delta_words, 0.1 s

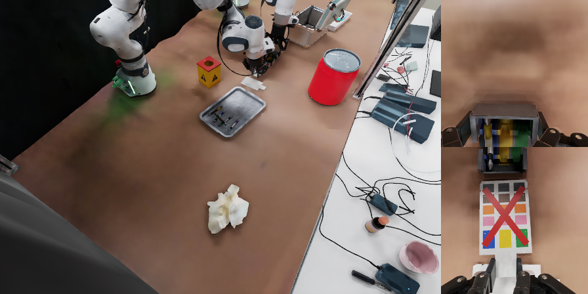R 186 829 1024, 17 95 28, 86 -1 -51, 28. L 304 844 1229, -7 99 -11, 86 0 -50, 77. Camera 868, 0 83 56, 100 0 0

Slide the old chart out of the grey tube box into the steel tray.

R left 7 up 41 near 8 tipaway 0 close 28 L up 14 near 16 tipaway 1 cw 20 tipright 1 close 40
